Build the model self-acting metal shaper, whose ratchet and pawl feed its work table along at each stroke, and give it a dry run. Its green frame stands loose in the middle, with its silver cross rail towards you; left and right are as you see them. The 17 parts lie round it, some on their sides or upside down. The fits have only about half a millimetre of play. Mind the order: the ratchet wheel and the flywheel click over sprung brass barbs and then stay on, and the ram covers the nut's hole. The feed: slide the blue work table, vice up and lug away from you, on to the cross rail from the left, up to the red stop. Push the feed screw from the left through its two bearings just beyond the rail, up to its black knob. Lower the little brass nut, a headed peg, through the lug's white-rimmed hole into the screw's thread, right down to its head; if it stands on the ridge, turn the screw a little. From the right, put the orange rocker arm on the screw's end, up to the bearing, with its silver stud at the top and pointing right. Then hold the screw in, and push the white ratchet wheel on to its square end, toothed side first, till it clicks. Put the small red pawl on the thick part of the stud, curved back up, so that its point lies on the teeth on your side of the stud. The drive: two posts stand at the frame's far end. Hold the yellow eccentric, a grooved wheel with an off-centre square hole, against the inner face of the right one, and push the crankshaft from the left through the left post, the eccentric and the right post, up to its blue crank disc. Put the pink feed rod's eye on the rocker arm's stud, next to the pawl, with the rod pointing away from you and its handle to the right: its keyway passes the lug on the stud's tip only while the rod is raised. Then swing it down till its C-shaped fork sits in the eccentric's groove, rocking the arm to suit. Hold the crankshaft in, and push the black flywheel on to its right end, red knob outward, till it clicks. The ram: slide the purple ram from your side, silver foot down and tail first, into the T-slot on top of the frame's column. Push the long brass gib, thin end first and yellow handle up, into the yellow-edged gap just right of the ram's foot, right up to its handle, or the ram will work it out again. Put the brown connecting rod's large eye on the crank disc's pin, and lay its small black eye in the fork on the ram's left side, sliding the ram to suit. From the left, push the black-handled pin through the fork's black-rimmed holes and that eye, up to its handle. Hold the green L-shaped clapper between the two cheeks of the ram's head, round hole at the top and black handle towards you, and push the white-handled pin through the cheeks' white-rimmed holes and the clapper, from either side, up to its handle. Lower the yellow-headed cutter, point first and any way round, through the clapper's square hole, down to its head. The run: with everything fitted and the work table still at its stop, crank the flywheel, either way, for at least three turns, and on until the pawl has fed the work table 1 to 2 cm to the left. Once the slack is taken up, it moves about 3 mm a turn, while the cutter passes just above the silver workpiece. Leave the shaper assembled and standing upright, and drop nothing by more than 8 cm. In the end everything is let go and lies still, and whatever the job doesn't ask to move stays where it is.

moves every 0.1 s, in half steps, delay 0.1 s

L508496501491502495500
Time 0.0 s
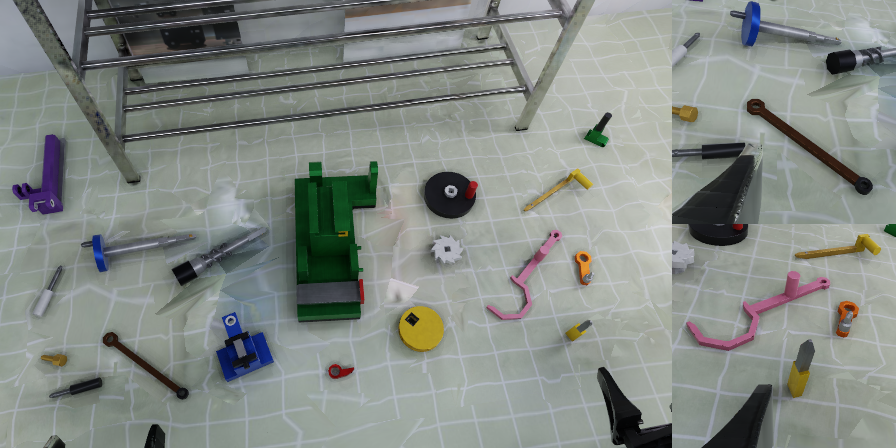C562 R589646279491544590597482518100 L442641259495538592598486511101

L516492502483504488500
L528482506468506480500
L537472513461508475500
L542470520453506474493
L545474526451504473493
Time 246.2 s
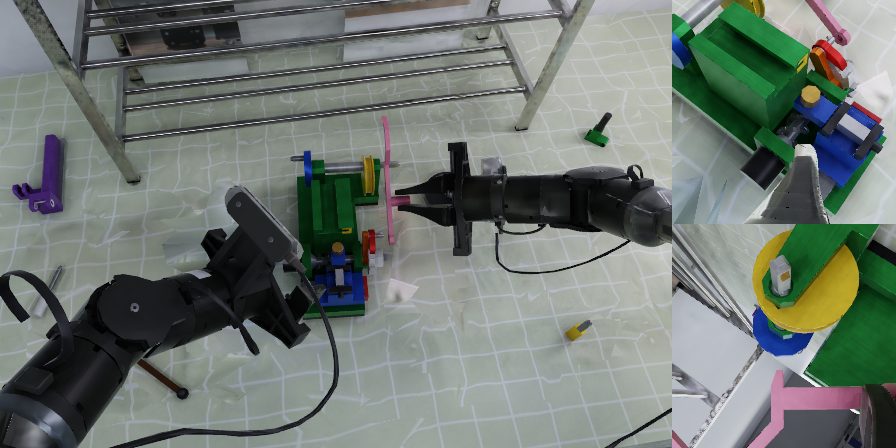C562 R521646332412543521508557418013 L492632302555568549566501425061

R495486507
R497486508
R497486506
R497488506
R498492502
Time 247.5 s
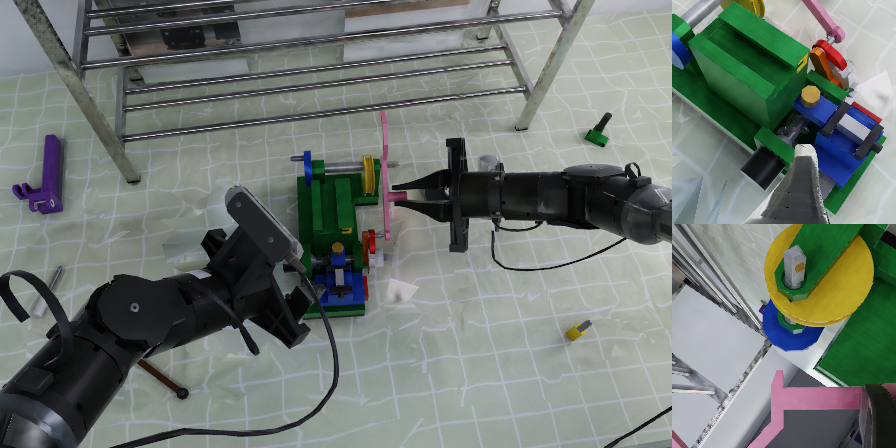C562 R520645333412542522507557418013 L492632302555568549566501425061

R496500497
R498504498
R500506498
R500506498
R500506498
R500506498
R502506498
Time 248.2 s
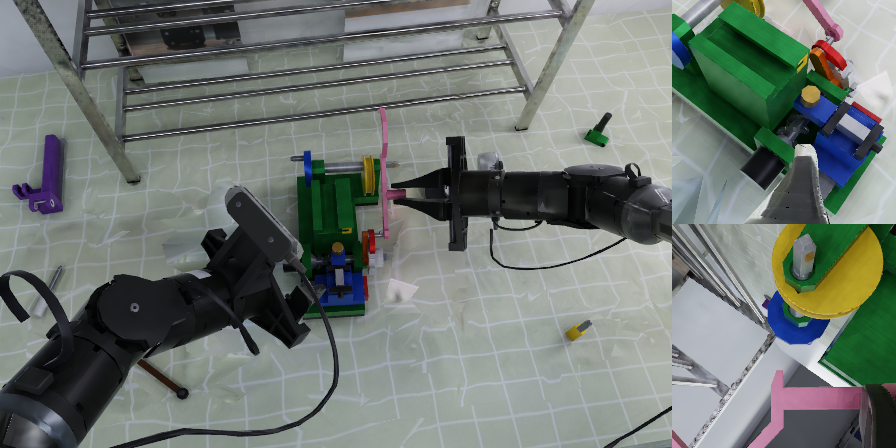C562 R519644333411540522506559420013 L492632302555568549566501425061

R502506498
R500506498
R500504498
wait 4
R498502500
R498502498
R498500498
R496500497
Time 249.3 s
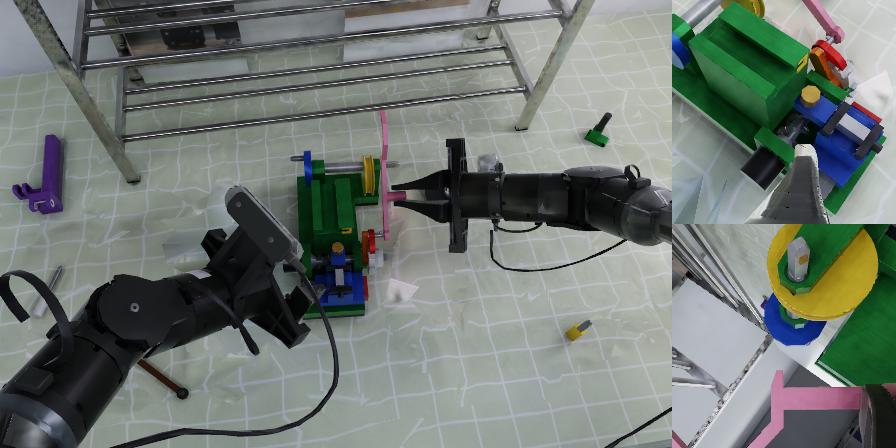C562 R520645333411540522506559419013 L492632302555568549566501425061

R496500499
R494498499
R494498499
R492498499
R494498501
R494498501
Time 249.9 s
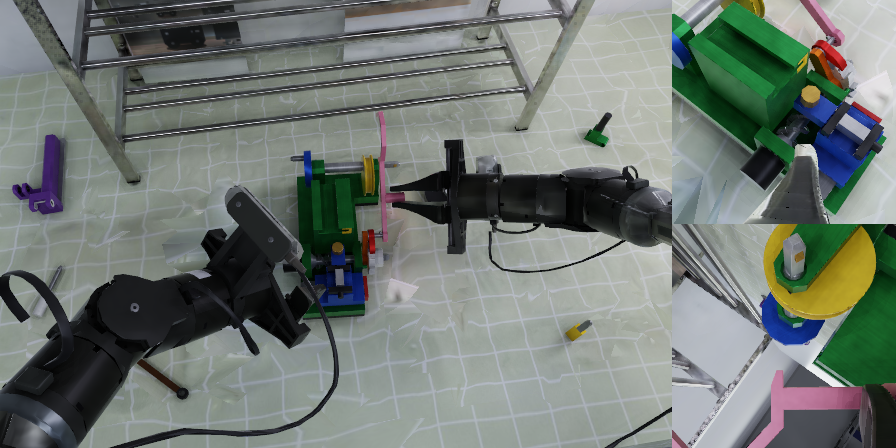C562 R519645332411540522507559419013 L492632302555568549566501425061

R494498501
R492498501
R492496501
R492496501
R490496501
R488496500
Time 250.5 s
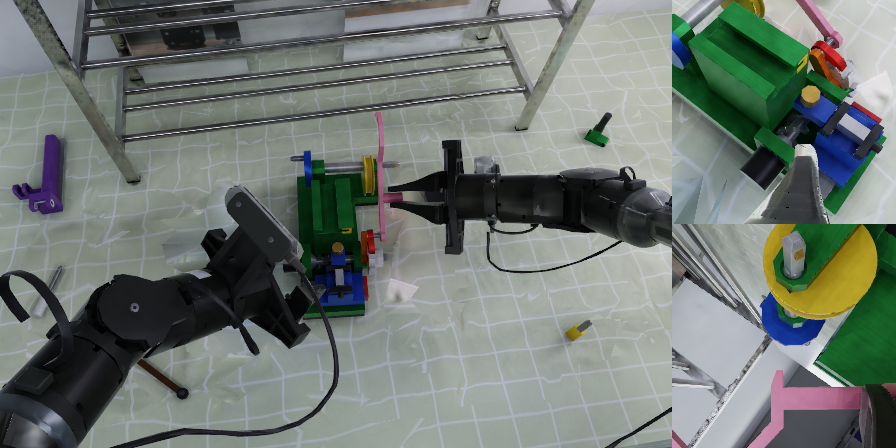C562 R518645332411540522506559419013 L492632302555568549566501425061

R488496500
R486496500
R488496500
R490496501
R492496503
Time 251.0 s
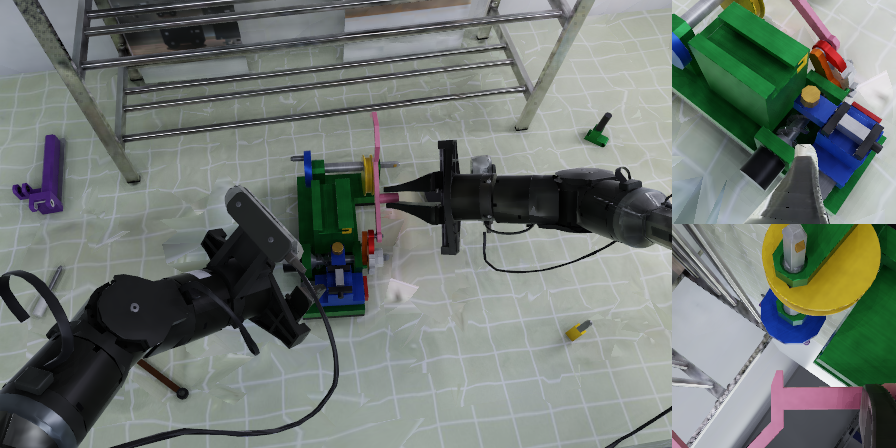C562 R517645332411540522507559419013 L492632302555568549566501425061

R492496503
R494496501
R494496501
R496496501
R496496501
R496498501
R498498502
